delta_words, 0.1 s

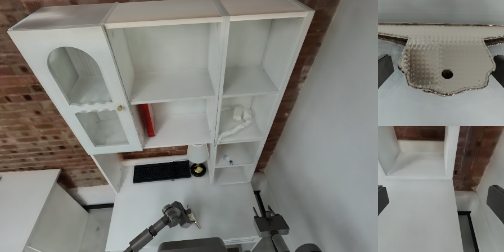R 382 1154 454, -8 37 92, 100 0 9, 80. L -47 1348 483, 35 92 19, 48 0 -88, 80. Camera 1379, -2 71 70, 100 3 0

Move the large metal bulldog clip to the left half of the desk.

R tipaway 0 L right 4 down 6 away 1 tipaway 0
